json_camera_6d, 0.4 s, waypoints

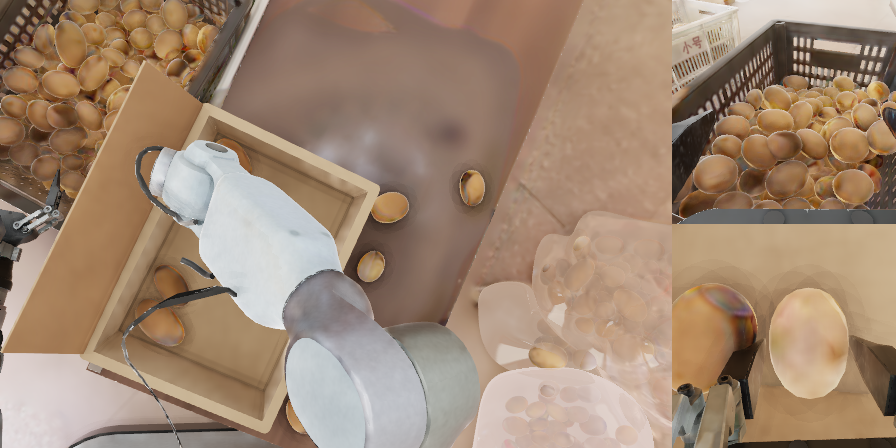R -201 -45 957, -17 0 99, -30 95 -5, 56. L -468 -91 849, 13 -94 31, 98 17 11, 101. Camera 1000, 12 -2 -99
{"right": {"position": [-0.201, -0.045, 0.957], "rotation": [0.938, 0.308, 0.160, -0.304, 0.951, -0.052], "gripper": 0.056}, "left": {"position": [-0.468, -0.091, 0.849], "rotation": [0.157, -0.288, -0.945, 0.979, 0.168, 0.112], "gripper": 0.101}}

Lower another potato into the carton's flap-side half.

{"right": {"position": [-0.188, -0.037, 0.893], "rotation": [0.919, 0.357, 0.167, -0.349, 0.934, -0.077], "gripper": 0.057}, "left": {"position": [-0.468, -0.091, 0.849], "rotation": [0.157, -0.288, -0.945, 0.979, 0.168, 0.112], "gripper": 0.101}}
